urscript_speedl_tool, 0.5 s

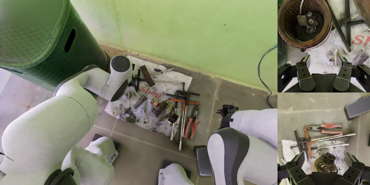R 326 586 -7, 1 100 3, -34 3 -94, 85. L -91 781 218, -8 100 4, 98 9 -20, 57. Camera 921, 0 98 21, 100 0 0

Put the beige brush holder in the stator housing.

speedl(in_tool([0.000, 0.000, 0.000, 0.00, 0.00, 0.00]), a=5) # right
rq_move(0) # right
speedl(in_tool([-0.046, 0.035, 0.082, -0.08, -0.03, 0.02]), a=5) # left
rq_move(85) # left
